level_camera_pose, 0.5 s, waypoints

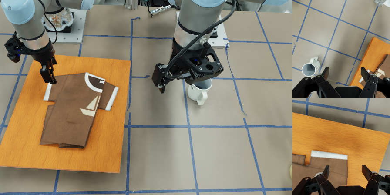R -310 692 485, 0 100 0, -18 0 98, 88. L 117 513 329, -2 100 -9, -93 -5 -38, 88. Camera 799, 6 87 49, 100 -7 0
R422673371500600500482500598088 L529628332498600491407495462088

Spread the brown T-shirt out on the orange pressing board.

R422673371500600500483500598088 L497655346499600497432497426088
